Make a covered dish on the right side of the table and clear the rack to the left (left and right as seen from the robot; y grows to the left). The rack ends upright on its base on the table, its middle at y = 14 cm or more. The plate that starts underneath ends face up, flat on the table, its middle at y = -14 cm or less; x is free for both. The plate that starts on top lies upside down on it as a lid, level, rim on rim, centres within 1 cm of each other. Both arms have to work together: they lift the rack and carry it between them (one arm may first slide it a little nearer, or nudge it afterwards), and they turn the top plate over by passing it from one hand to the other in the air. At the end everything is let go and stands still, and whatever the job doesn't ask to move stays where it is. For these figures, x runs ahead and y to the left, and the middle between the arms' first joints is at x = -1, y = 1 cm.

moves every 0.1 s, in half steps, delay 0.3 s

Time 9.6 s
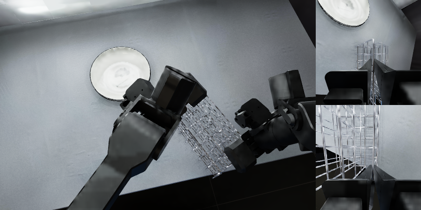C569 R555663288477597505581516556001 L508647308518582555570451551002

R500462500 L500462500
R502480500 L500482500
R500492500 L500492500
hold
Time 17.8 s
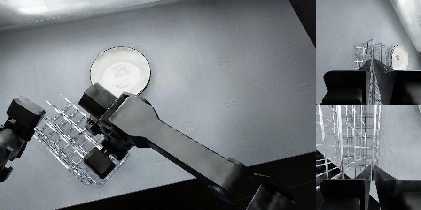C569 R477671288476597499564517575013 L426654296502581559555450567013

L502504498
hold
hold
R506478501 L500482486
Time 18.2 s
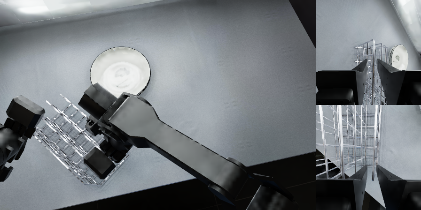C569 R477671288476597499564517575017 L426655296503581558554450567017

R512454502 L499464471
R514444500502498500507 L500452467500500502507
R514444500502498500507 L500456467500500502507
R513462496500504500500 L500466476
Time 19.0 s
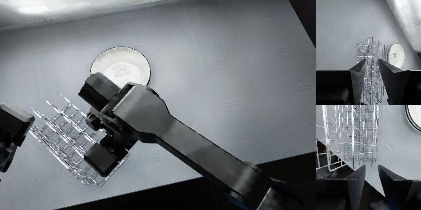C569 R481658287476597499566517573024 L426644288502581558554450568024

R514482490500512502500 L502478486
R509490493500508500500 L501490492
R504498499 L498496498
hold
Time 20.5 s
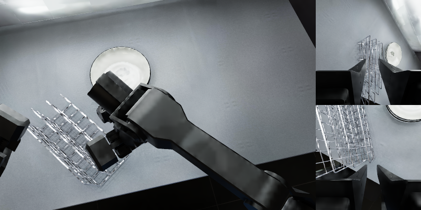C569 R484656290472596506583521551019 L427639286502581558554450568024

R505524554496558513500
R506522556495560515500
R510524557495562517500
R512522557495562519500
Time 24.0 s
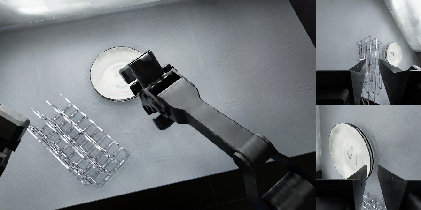C569 R489675326466585541553553434019 L426639286502581558554450568024

R497506504
R499506504498500500482
R500502502498500500482
R500500500500500500495
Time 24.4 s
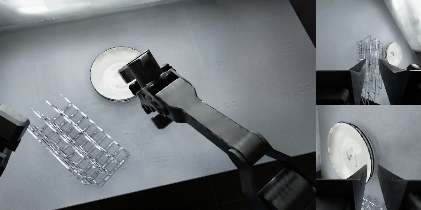C569 R488677327466585541553553433019 L426639286502581558554450568024

hold
hold
hold
R505496493
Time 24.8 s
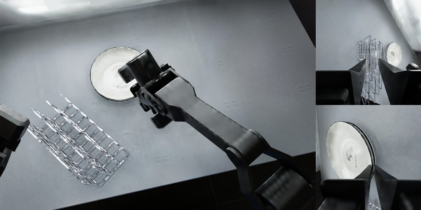C569 R488677327466585540553553433003 L426639286502581558554450568024

R510488488
R511484486
R509482485
R511482486
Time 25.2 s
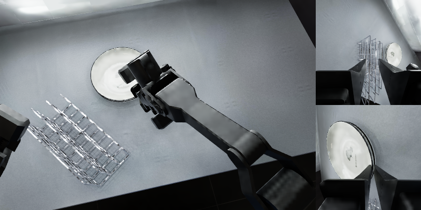C569 R489677326467585540553552433003 L426639286502581558554450568024

R513482486
R506488491500500500514
R500494498500500500514
R498496502502500500512
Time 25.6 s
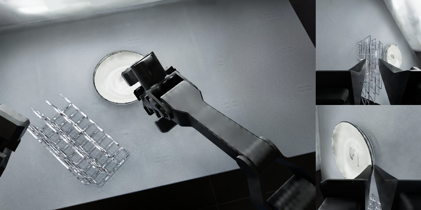C569 R491674323467586540553552433003 L426639286502581558554450568024

hold
hold
hold
hold
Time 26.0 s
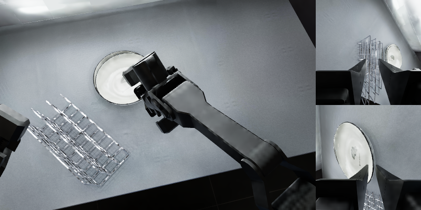C569 R491673323466585540553552433016 L426639286502581558554450568024

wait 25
R500508502
R497516504
R495520505
R495522505
R495516503500500500484
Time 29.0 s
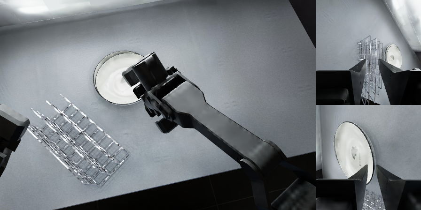C569 R491674323466585540553552433016 L426639286502581558554450568024

R498504500500500500484
R498500500500498500495
hold
hold
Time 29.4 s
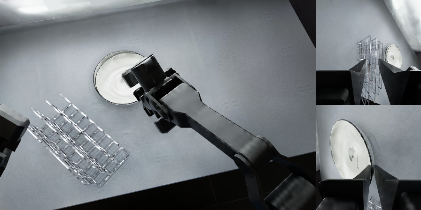C569 R490677324466585540553552433005 L426639286502581558554450568024

R500484498
R503472496
R500454498
R498440498
R500444498
R500456498
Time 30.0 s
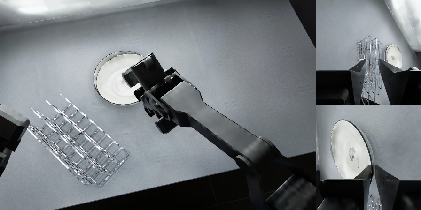C569 R491675323467586539553551433005 L426639286502581558554450568024

R500474500
R498488502
R498494502
R498494502
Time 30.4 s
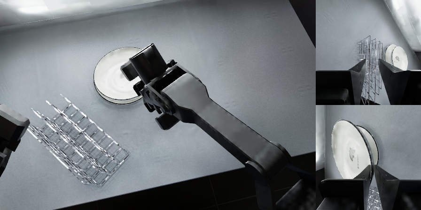C569 R491665323467586539553551433005 L426639286502581558554450568024

R498494502
R498496502
R498496502
R498496500
hold
R498494500
R498496500
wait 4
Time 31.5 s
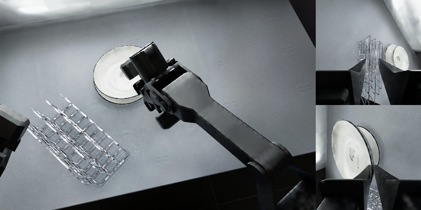C569 R491665323467585540553552433005 L426639286502581558554450568024

R500486500504494499496
R502474498509488497496
R500480498507490497496
R502480498507490497496
R503478496509488495496
R503470496511484496496
R503468496511484496496
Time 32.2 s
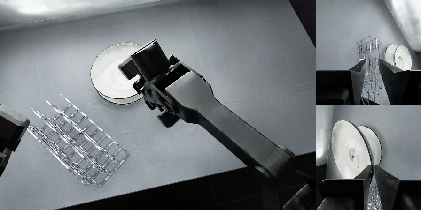C569 R491661323465584541558554439005 L426639286502581558554450568024

R502482498507490497496
R501482496507490497496
R501474496509488497496
R501470494511484496496
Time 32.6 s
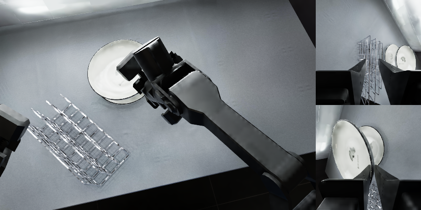C569 R492656322463582543566556449005 L426639286502581558554450568024

R501470496513482494496
R500478498509488497496
R502478498509490497496
R503474496509488495496
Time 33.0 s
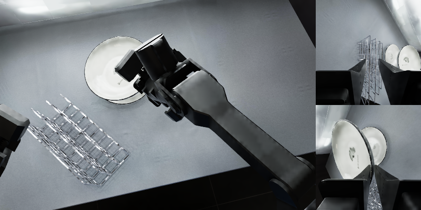C569 R492651321461581545570557458005 L426639286502581558554450568024

R503470494511484494496
R503470496511484494496
R500480498509490495496
R501478496509490497496
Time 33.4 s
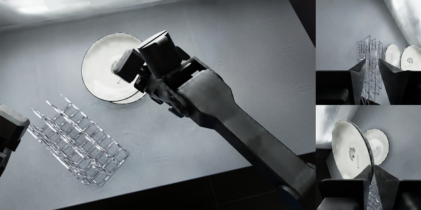C569 R493646321459579546576557470005 L426639286502581558554450568024

R501476494511488496496
R503468496513484494496
R503470496511484494496
R500478498509490497496
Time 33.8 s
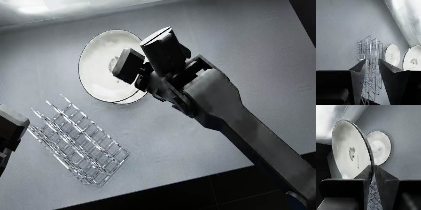C569 R493642320458577548579557478005 L426639286502581558554450568024

R501478496511488496496 L504498499503496496500
R503476496514484492496 L508490501505492493500
R503470494518480491496 L512490500505490493500
R501480496511488496496 L510494500503494494500
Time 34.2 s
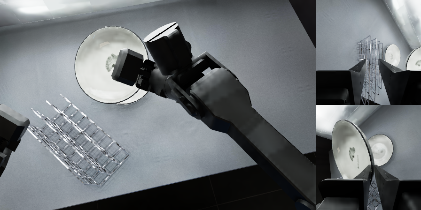C569 R493637320456575549583556490005 L427639286502581558554450568024

R501482494516484493496 L516486501508486489500
R501478492522476490496 L526476501514478480500
R501474492527470486496 L533468500517472474500
R503472492529472487496 L531468499517474473500
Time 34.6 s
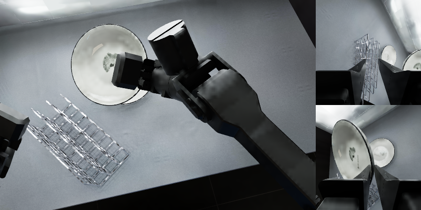C569 R494632319453572551585552505005 L429637286503579561547445569024

R503474492529474485496 L532470502517476471500
R503474492529474485496 L532470502517476471500
R502474490529474485496 L532470502516478468500
R502472490529474485496 L533470500516478468500
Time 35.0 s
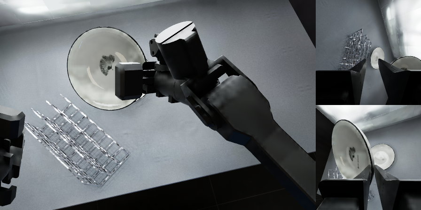C569 R494626318449566555586539533005 L435631286503570571521430568024

R502474490531474485496 L531470499514480466500
R502474490531476485496 L533470500514482464500
R503474492531476483496 L528470501514482464500
R502474490531478483496 L532470502514484464500
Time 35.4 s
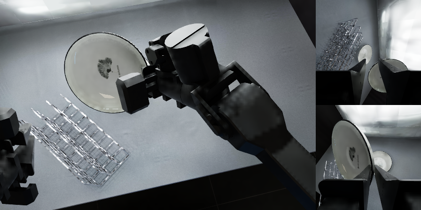C569 R495621317445561558582524552005 L441625286506562578498422562024

R502474490531478483496 L530472501514486464500
R503474492531478483496 L531470499513486462500
R501472492531478483496 L531472499511488461500
R501474492531480483496 L529470499513490462500
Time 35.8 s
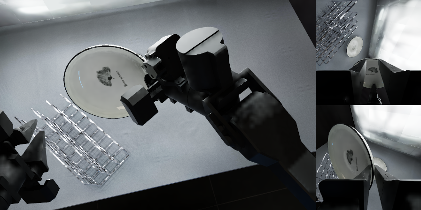C569 R496615315441553561572500569005 L448618287510550586468420551024

R501476492533480483496 L528474501511492461500
R502476490533480483496 L528474501509492459500
R502474490534482482496 L531472499509494459500
R501474492534484482496 L531472499509494459500
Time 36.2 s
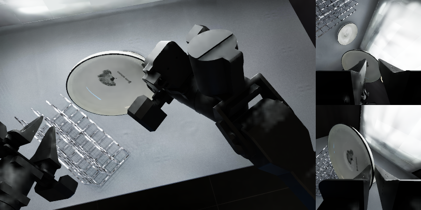C569 R496609314437546563559476577005 L454612287515540591444428541024

R503472492534484482496 L528474501509496461500
R503474492533484483496 L526474501509498461500
R503480492527488486496 L518480499506498468500
R501484494520490489496 L516486499502498476500
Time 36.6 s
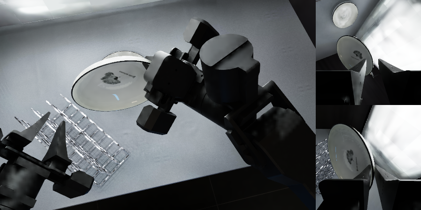C569 R497604312435539565545451575005 L460606287521529594424445534024

R500494498509494493496 L508494499502500488500
L504498501
hold
hold
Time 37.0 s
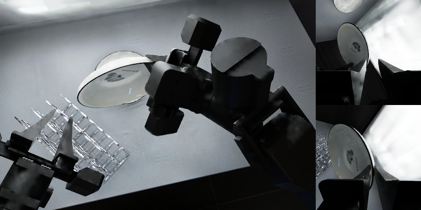C569 R497601311433535565536438570005 L463603287524522594415457532024

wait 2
L504506511
L511504520500498500500
L510504514
L507504516
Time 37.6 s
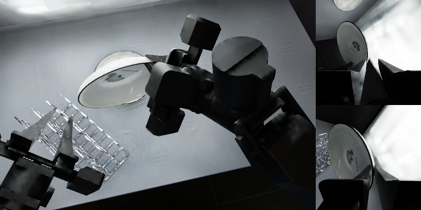C569 R497601311432535565535438570005 L464603288524522595415458532024

L509504520498498498500
L512506522
L509504520
L507502517
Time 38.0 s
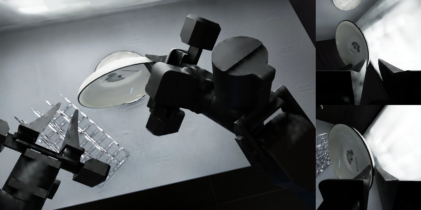C569 R497601311432535565535438570005 L466604292524522595415458531024

L507502516
L507502516
L505504515
L506502511
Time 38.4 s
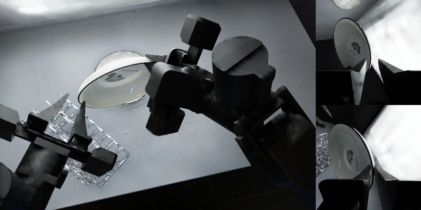C569 R497601311432535565535438570005 L467605295523522595414459531024

L505500507
L503502507500500500496
L501502508
L502502511
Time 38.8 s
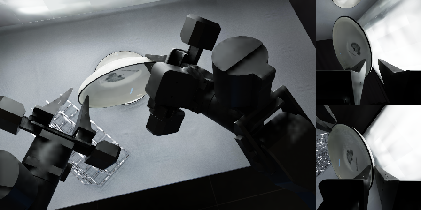C569 R497601311432535565535438570005 L468606298523523595414458531024

L502502511
L503504509
L501500508
L503502509
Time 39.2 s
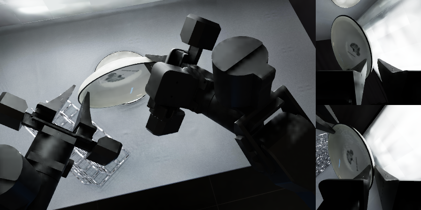C569 R497601311432535565535438570005 L469606299523522595414458531020

L503500507
L503500505
L503502507
L503504509
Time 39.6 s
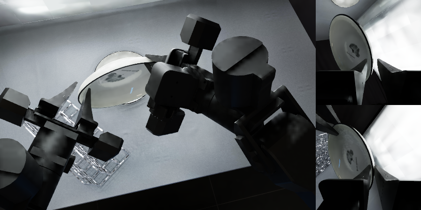C569 R497601311432535565535438570005 L469607301523523595414458531020

L503500509
L501502508
L501500504500500500481
L500500502500500500481
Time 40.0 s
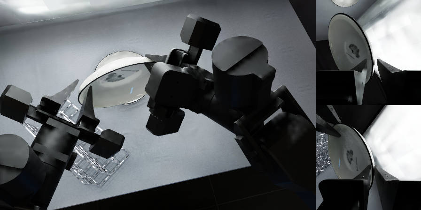C569 R497601311432535565535438570005 L469607302523523595414458531020

L500500500500500500494
L500500500500500500494
L500500500500500500494
hold
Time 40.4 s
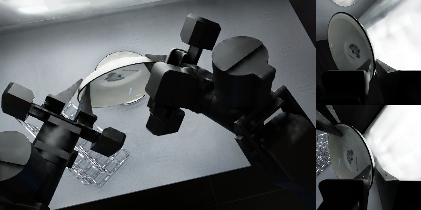C569 R497601311432535565535438570005 L470607303523523595414459531007

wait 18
R498500500500500502516
R500500500500502500516
R500500500500502500514
L500496500
L500496500
L502496498
L500496500
